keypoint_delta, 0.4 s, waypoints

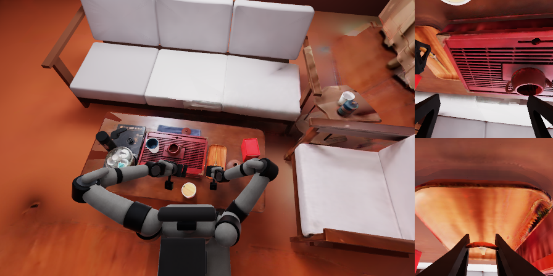R 79 1330 482, 7 89 45, -99 3 11, 26. L -137 1158 429, 24 89 39, -95 14 28, 89. Camera 1374, 2 88 47, 100 -2 0

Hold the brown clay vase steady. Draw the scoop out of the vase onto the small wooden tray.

R500500500524500497478502502 L500500500496500501505499499
